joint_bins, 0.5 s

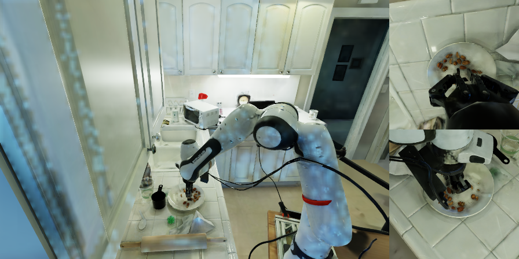R joints -9 22 -9 -122 8 144 -36, 542 -182 26, 0 0 -100, -20 98 0, 29. Camera 286 568 792, 27 -87 -41, -96 -29 0

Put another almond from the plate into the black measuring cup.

128 133 128 128 130 133 127 84
